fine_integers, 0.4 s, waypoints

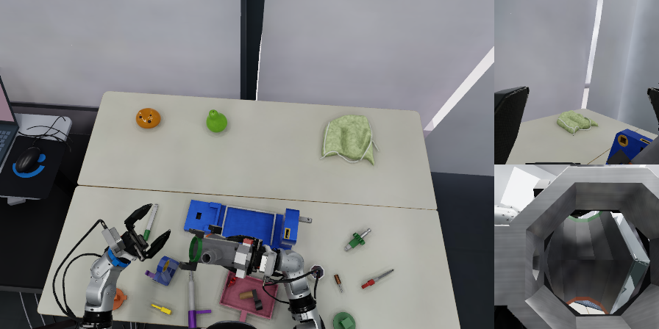R 254 42 250, 2 93 36, 91 -17 39, 56. L 304 203 311, 64 -68 35, -75 -65 11, 81. Camera 39 -18 1109, 47 3 -88, 6 -100 0
25422,4154,25012,-7697,-11749,-17356,5598,30360,20265,31146,13729,-4948,18813,8118

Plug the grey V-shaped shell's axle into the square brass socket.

26619,3992,24167,-8317,-12764,-18219,1477,30355,20295,31114,13730,-4949,18821,8176
